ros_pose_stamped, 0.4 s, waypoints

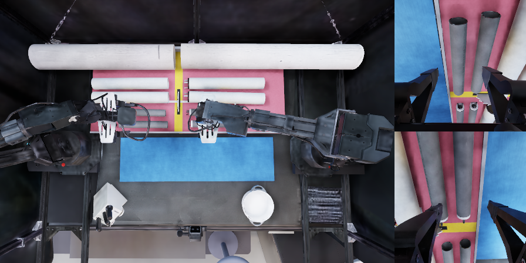R 96 -28 120, 0 -2 -100, -100 -1 1, 60. L 94 241 134, 1 -36 -93, 100 1 1, 61. Camera 1 1 861, 8 0 -100, 1 -100 1
right_pose: {position: {x: 0.0958, y: -0.0283, z: 0.1196}, orientation: {x: 0.709, y: -0.705, z: 0.005, w: 0.009}}
right_gripper: {position: 0.0601}
left_pose: {position: {x: 0.0943, y: 0.2408, z: 0.1343}, orientation: {x: 0.693, y: 0.697, z: -0.125, w: 0.133}}
left_gripper: {position: 0.0614}

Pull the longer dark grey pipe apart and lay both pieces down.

right_pose: {position: {x: 0.0704, y: -0.0895, z: 0.1937}, orientation: {x: 0.709, y: -0.705, z: 0.001, w: 0.004}}
right_gripper: {position: 0.0633}
left_pose: {position: {x: 0.0658, y: 0.3055, z: 0.1975}, orientation: {x: 0.691, y: 0.700, z: -0.124, w: 0.128}}
left_gripper: {position: 0.0638}
